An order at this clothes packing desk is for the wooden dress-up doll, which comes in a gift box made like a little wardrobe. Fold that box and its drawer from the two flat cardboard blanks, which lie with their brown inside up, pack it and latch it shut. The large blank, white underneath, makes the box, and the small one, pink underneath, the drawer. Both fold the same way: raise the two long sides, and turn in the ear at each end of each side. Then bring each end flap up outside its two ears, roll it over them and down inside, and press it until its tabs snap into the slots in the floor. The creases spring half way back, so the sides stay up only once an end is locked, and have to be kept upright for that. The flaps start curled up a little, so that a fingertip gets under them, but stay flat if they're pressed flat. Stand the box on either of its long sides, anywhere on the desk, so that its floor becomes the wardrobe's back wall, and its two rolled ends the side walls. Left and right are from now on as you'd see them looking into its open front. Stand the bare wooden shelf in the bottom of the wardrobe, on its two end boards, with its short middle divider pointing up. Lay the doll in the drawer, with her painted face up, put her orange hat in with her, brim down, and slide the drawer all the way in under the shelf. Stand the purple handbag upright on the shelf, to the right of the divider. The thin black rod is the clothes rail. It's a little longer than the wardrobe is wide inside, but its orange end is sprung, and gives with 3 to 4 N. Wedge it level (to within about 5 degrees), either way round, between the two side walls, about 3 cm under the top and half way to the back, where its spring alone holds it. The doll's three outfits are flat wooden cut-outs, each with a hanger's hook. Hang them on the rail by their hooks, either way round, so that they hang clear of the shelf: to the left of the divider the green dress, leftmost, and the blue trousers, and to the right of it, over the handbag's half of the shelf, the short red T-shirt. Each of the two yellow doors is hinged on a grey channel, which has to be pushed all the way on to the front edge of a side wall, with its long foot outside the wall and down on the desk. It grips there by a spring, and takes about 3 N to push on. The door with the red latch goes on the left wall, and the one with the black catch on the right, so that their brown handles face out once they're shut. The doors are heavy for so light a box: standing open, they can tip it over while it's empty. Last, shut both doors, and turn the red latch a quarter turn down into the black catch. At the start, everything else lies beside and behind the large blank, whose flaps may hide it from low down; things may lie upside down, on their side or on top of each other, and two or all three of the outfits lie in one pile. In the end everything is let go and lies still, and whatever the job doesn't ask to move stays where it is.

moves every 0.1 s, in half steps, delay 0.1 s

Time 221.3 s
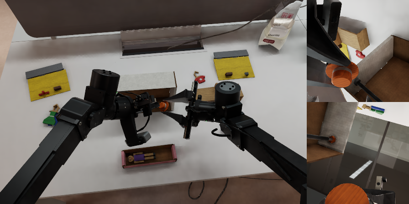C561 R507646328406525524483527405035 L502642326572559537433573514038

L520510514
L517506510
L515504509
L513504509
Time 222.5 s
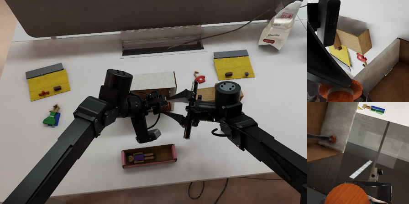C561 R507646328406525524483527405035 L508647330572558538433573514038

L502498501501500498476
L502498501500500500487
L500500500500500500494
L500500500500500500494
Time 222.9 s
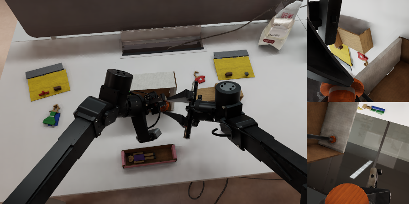C561 R507646328406525524483527405035 L508646330572558538434573515020

L500500500500500500494
L500500500500500500504
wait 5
R498500500500500500517
R498500500500500500518
R500500500500500500511
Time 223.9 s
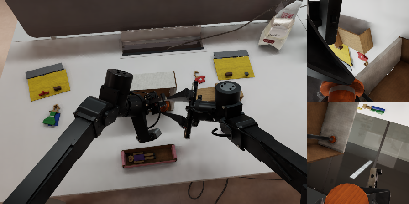C561 R507646328406525524483527405045 L508646330572558538434573515020

hold
hold
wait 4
R529492493
R556486486
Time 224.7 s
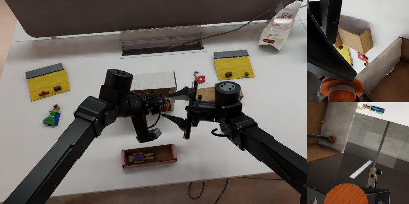C561 R507646328406525524483527405051 L508646330572558538434573515020

R574482482
R573488478
R553498472507492488500 L501520481495496514500
R536506472515488478500 L501538463489492530500
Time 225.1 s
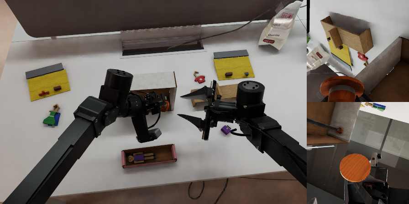C561 R519642326406524526481527406051 L508646330572558538434573515020

R528510470520484474500 L502548448487490538500
R530512472522484474500 L500542449489492540500
R530512472522482474500 L497538453492492541500
R532512471523480476500 L494542452492492543500
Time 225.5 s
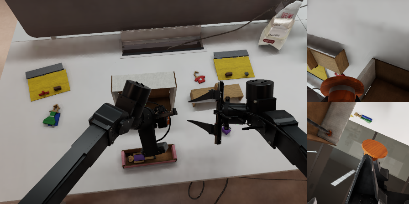C561 R526642321409535520496541409051 L509656321554576536417556506020

R520512481514486482500 L497544453494494543500
R510510489506494490500 L495550454494496543500
R501508496 L493532473497496528500
R501508498 L492524477498498525500
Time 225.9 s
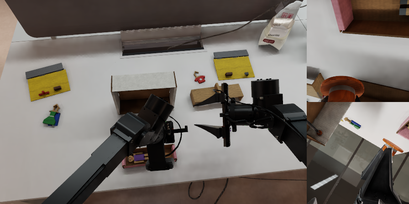C561 R529642319410541517506549413051 L509664312532588535406533504020

R501508498 L494524477499498527500
R501508498 L493528473499500529500
R500506498 L497520478499500519500
R500504498 L494514485499500515500
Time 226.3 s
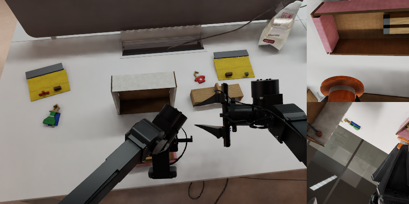C561 R530642319411542517506549413051 L509668308519592535402519504020

L491514488500500516500
L494516485500500516500
L496514484499500515500
L495512487499500515500
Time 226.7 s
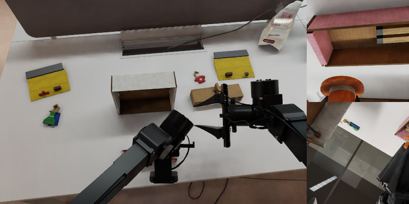C561 R530642319411542517506549413051 L509670306512593535401511504020

L495514487499500515500
L495514487499500515500
L494508491500500508500
L493504496
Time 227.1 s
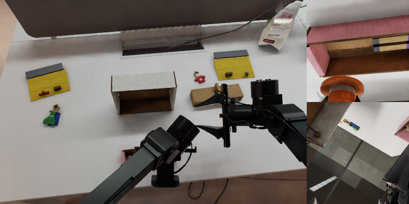C561 R529642318411542517506549413051 L509672304506593535400505505020

L494502500
L494498500
L494498500
L494498500
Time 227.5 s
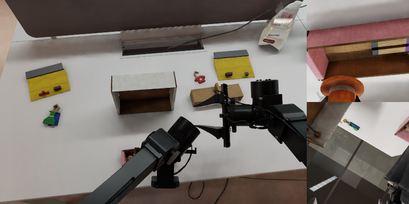C561 R529642318411542517506549413051 L508673303505593535400504505020

L496498499
hold
hold
hold
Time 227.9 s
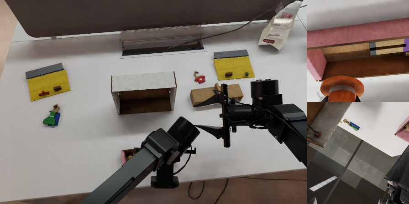C561 R529642318411542517506549413051 L508673303505593535400503504020

hold
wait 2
R513510509510504491496 L504528507496500501500
R526520520522510482500 L508558515492500502500
R523514519519510485500 L507552513492500502500
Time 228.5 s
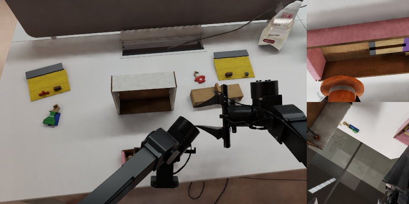C561 R530644319413545519507551414049 L508675304504594535400503504020

R527508524523512484500 L507540504
R532514529528514481500 L509528502
R535516533530516478494 L509536502
R532514531530514478494 L506542500
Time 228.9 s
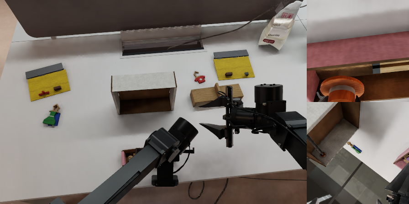C561 R535648322420551532508561421047 L508682305503595533400502503020

R535514533530516478500 L506530500
R538516536533518475500 L506516500
R540516537533520475495 L506508500
R541514539535522475495 L504508499
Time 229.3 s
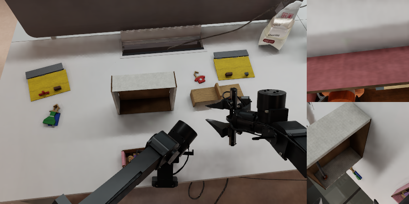C561 R542653327432556548510572431041 L508685305503595532400502503020

R528504528550494461500 L504508499498502499514
R513492517563464445500 L506508499498502499510
R502488510568446436500 L504508499498500500505
R501490506571442431500 L502504501
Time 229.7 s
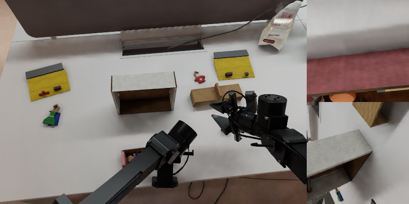C561 R546655330441556559536583457038 L508686305503595532400502504030

R501490506571440431500
R501490506571440431500
R500490506571440431500
R500490506571442431500
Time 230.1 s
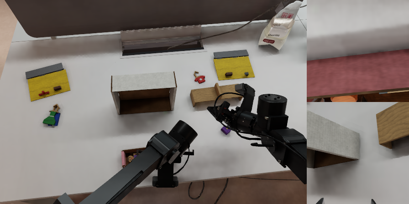C561 R546655330442556560575565511038 L508686305503595532400502504030

R514500515554470445495
R527508526542500463495
R537514534533518475500
R538510536532522478500
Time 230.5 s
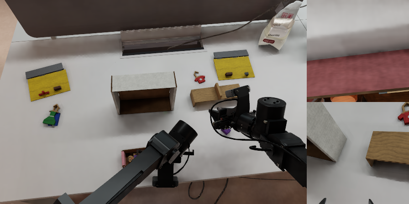C561 R549657332450555567587532539034 L508686305503595532400502504030

R536506536530522480500
R533510533529522483500
R533510533527522483500
R530506530523520486500
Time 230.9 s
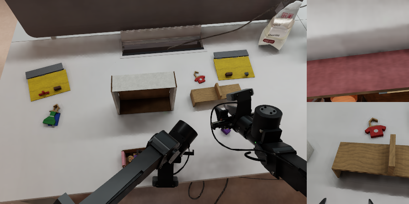C561 R555661336466548581594514531033 L508686305503595532400502504030

R527502526520518489500
R516498517515512494500
R512498514513510495500
R512498514511508495500
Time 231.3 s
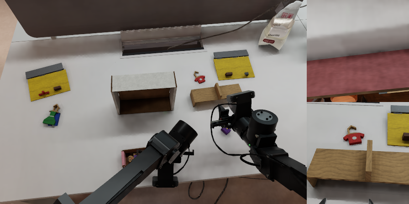C561 R559663340477543588597505523033 L508686305503595532400502504030

R514500515511510495500
R516500515511510495500
R514502513511510495500
R514500513511510495500
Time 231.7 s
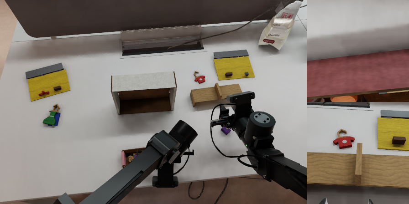C561 R561664341483539591598501518033 L508686305503595532400502504030

R509498510509506496500
R506494507508504498500
R503494503
R500496502
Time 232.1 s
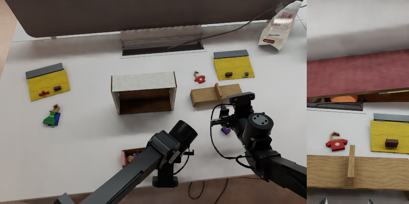C561 R562665342487536592599498515033 L508686305503595532400502504030

R501496504
R501496504
R502496501
R500496502
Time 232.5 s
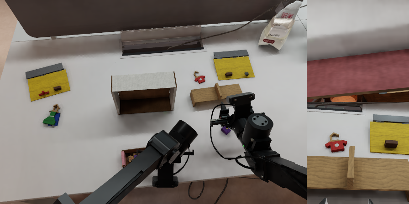C561 R562665343487535593599498515033 L508686305503595532400502504030

hold
hold
hold
R498516517500500500491 L500482492
R494532534500500500491 L499462486
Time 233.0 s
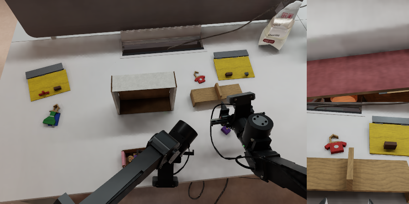C561 R562664343487535593599497514033 L508686305503595532400502504030

R495536536498500500492 L500446482
R494524532 L501438485
R495516528 L497448486
R497510519 L495464489
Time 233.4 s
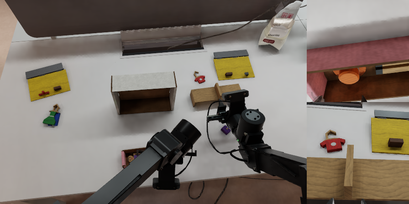C561 R561671349487536592599497514022 L509678302503595531400502505030

R496508517 L497480495
R497506519 L498488499
R497506519 L496490501
R499502511 L498490500
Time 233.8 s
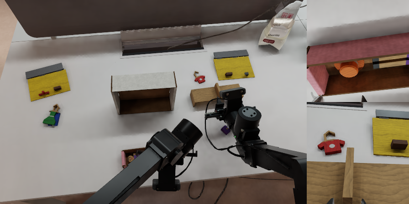C561 R560674353487536593599497514022 L509676301503595530400502505030

R499502511 L498490500
R497504513 L498490500
R498506515 L499492502
R497506513 L498496500
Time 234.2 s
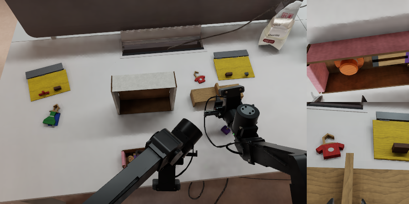C561 R560674355487535593599497514022 L509675301503595531400502504030

R498506509
R499504502
hold
hold
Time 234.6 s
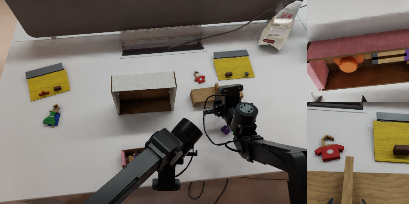C561 R560675357487535593599497514022 L509674301503595531400502504030

hold
R500502500500500498478
R500502500500500498478
R500500500500500500491
R500500500500500500493
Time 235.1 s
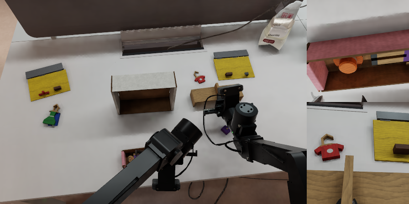C561 R560675357488535593599497514008 L508674301503595531400502504030

R500500500500498500493
R500500500500498500493
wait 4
R500478500 L480492503503494487513
R500456500 L460482506506488474513
R500438500 L451470512508484465510
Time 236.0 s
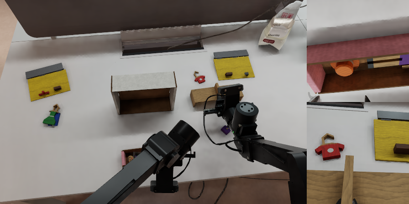C561 R560674357487537592599497515008 L506674300506595532400505503038

R500426502 L453470518512484464500
R500452500 L456474513512486464500
R500478500 L460472512511488462500
R500492500 L456468515514486464516
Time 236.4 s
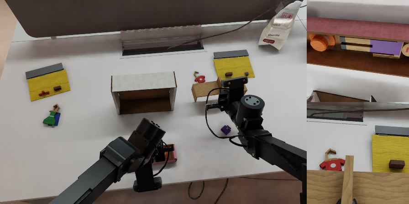C561 R560665357487536592599498515008 L495668302521590539404526492044

R500490500 L456470515514488464516
R500488502 L478480510498460457508
R500488502 L498490509479432450500
R500488502 L509498504468414444500
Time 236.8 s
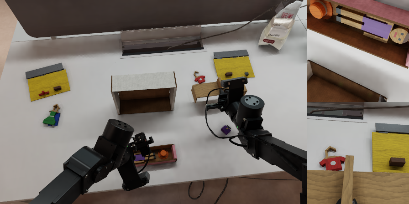C561 R560666357487537592599498515008 L487664304531582548415547475059

R500490502 L506502500463410443500
R500492502 L507500502463408443500
R500494502 L507500502463408443500
R493492473 L507502502467418449500
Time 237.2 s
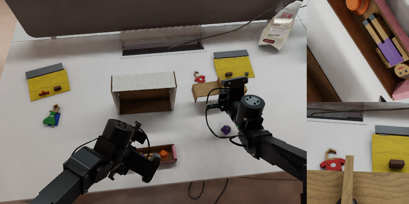C561 R560665357487536592599498515008 L487663304530582549462557427059

R486490444498502500493 L507500502472428455500
R481490431 L507500502475436459500
R482492428 L507500502476438461500
R486494427498504500493 L505500505476438461500
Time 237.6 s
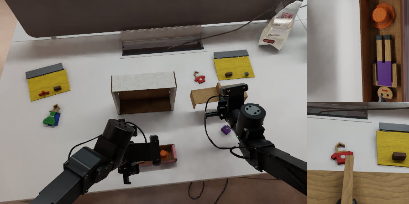C561 R557662346487536592599497516008 L487663305528583549514547413059

R484494428 L505500505476440461500
R481494431496504501493 L505500505476438461500
R478496429496504501493 L505500505476438461500
R479500431494504501493 L505500505476438461500
